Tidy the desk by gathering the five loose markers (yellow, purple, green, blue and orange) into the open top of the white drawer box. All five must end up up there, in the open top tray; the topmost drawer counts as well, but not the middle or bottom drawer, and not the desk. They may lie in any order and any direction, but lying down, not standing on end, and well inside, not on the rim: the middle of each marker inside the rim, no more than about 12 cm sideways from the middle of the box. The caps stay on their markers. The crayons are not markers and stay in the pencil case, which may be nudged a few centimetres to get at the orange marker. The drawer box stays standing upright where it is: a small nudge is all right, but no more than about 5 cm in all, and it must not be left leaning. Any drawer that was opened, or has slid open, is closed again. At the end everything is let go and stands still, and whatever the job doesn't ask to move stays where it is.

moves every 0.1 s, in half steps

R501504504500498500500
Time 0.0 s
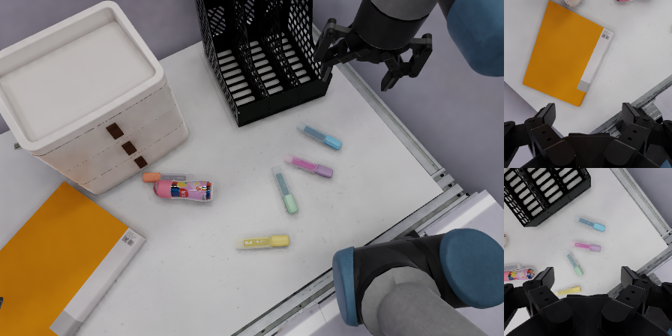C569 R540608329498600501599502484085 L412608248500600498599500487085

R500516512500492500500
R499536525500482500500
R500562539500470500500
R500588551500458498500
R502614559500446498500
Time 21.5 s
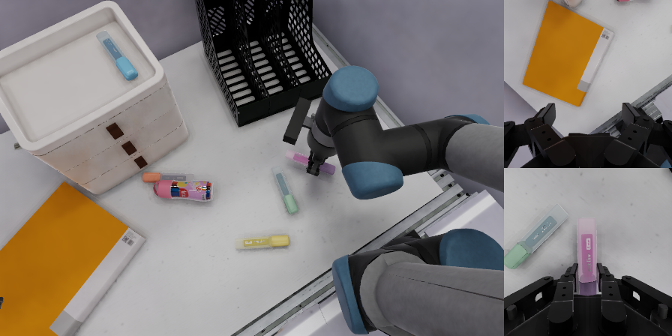C569 R537677322500600500537500593023 L412608248500600498599500487085

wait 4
R497496505
R481482518500504500490
R456460536500508500490
R424432555500514498490
R388400570500520498490
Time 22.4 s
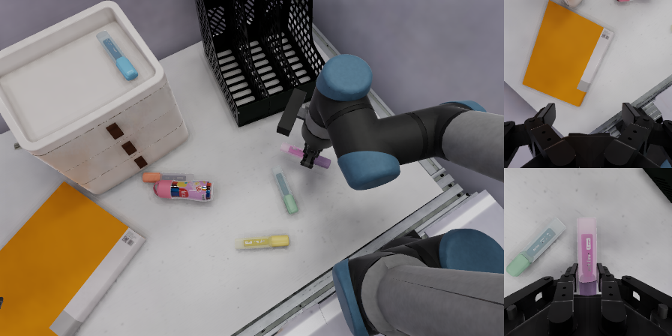C569 R532672326500600500539500592023 L412608248500600498599500487085

R354370573498524498490
R322340568498530500490
R355368548498524500490
R337350532500526500490
R322332510500528500490
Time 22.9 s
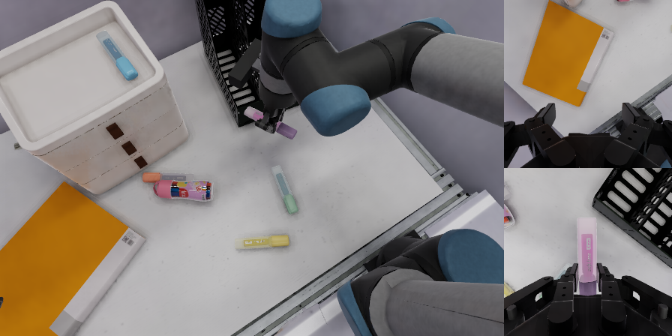C569 R510651336500600500551500586023 L412608248500600498599500487085

R301306488500530500490
R341342482500524500490
R339332460498526498490
R345332442498526498490
R348326425498526498490
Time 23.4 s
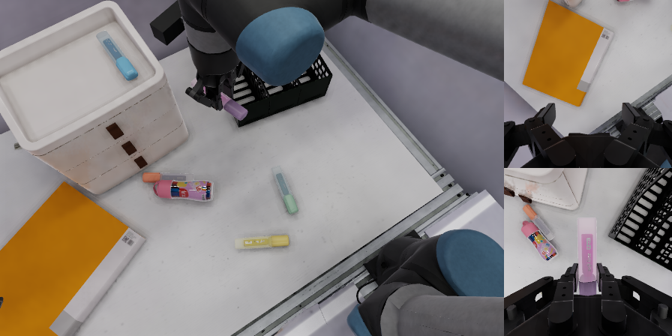C569 R484625333500600500562500578023 L412608248500600498599500487085

R360332417500524498490
R383352418500522500490
R414388432500516500490
R447428452500510500490
R470460472500506500490
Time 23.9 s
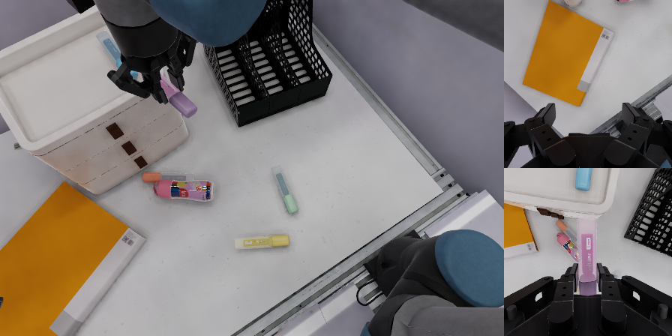C569 R468605322500600500570500571023 L412608248500600498599500487085

R485482485
R493494493
hold
hold
hold
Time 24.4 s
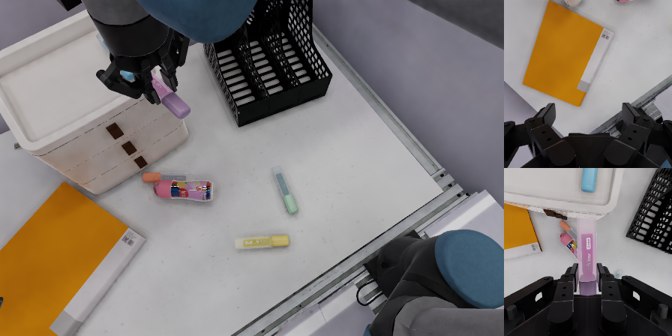C569 R466603321500600500571500571023 L412608248500600498599500487085

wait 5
R484502513500502500490
R441510543500506500490
R384526583500512500490
R331548619500518500490
R294574639500522500490
R331566613500518500490
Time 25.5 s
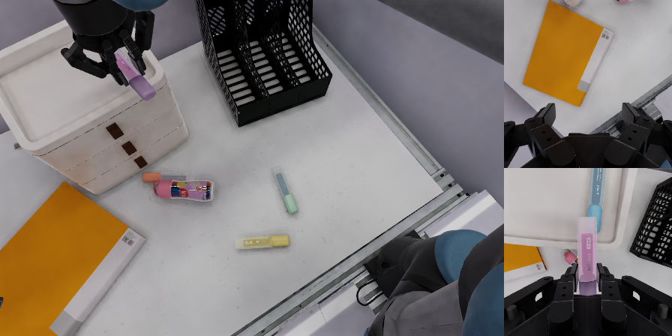C569 R448608333500600500575500566023 L412608248500600498599500487085

R340576603500516500490
R375568579500514500490
R411552555500510500490
R444534534
R469520519
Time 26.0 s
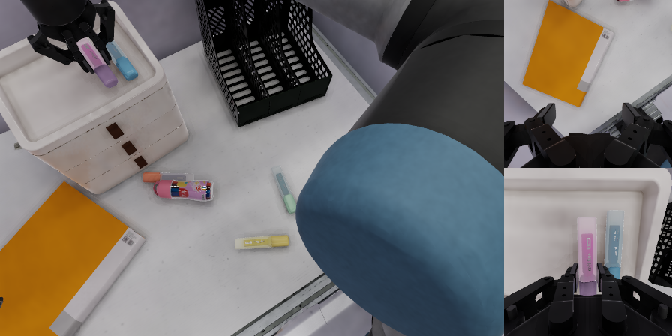C569 R431617344500600500579500561023 L412608248500600498599500487085

R484510510
R493504504
R496500501
hold
hold
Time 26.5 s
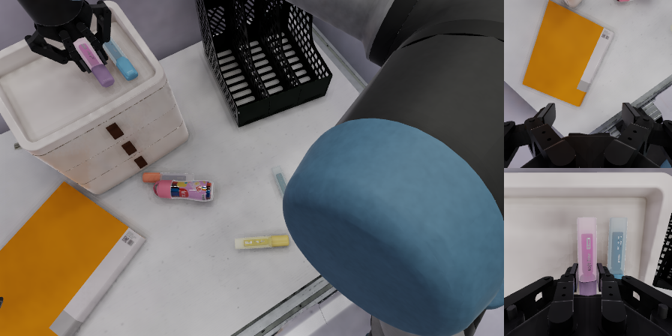C569 R429618345500600500580500560023 L412608248500600498599500487085

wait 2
R502506500
R502512500
R502516500
R502518500
R502516500500498500514
R502512500500498500511
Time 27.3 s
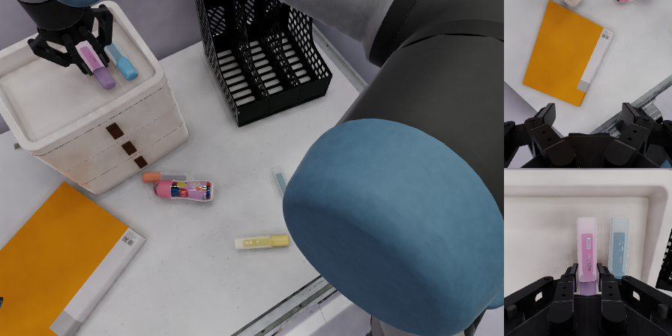C569 R429620345500600500580500560023 L412608248500600498599500487085

R502508500500500500511
R502506500500500500511
R502504500500500500507
hold
R502494500
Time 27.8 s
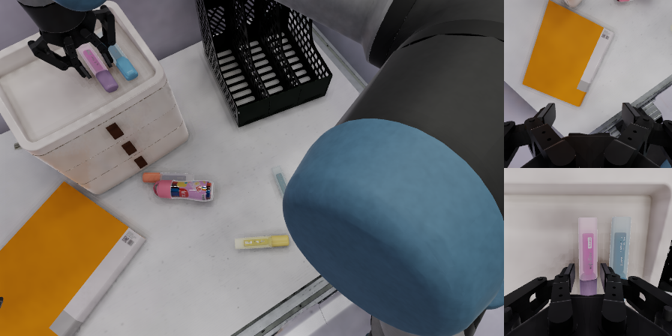C569 R429621345500600500580500561034 L412608248500600498599500487085

R502486500
R502476500
R500466500
R509464494500500500514
R516466489500500500514
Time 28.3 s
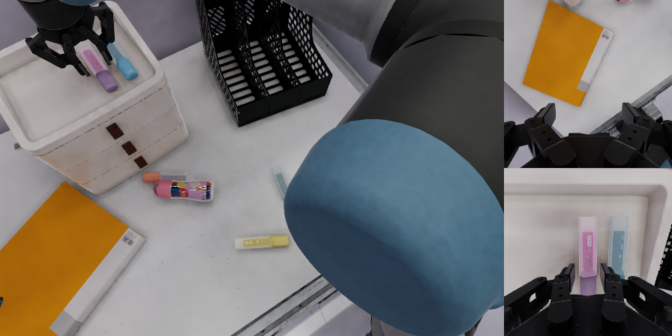C569 R430619345500600500580500561034 L412608248500600498599500487085

R525474483500500500514
R532480477500500500514
R537486474
R539490471
R541492471
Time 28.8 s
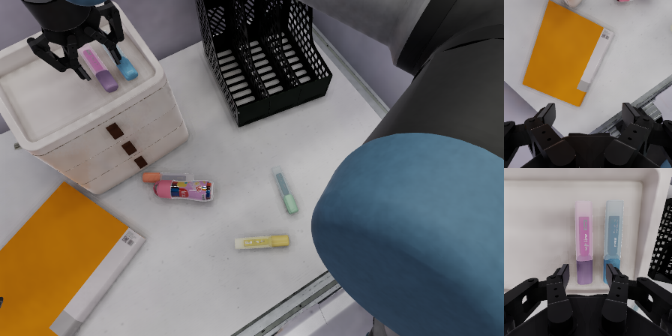C569 R434617341501600500580500561048 L412608248500600498599500487085

R541492471
R541494471
R532494479
R532494479
R532494479
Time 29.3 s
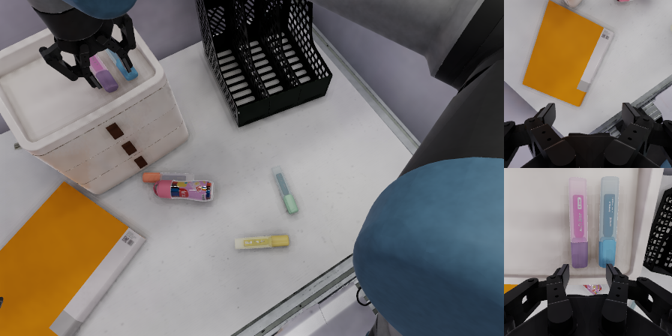C569 R440617337501600499580500561048 L412608248500600498599500487085

R534494477
R536494476
R536494476
R534494477
R530496479
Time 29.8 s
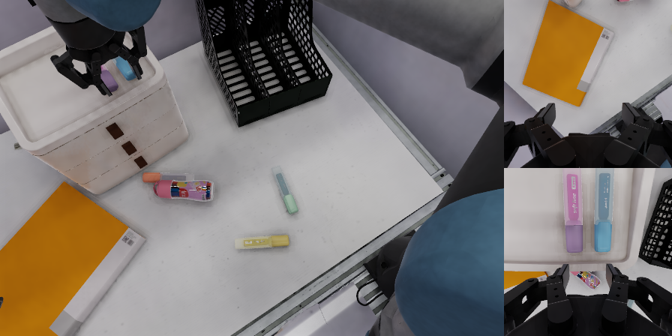C569 R445616334501600500580500561048 L412608248500600498599500487085

R529496482
R525496485
R520494488
R521488485
R523480485
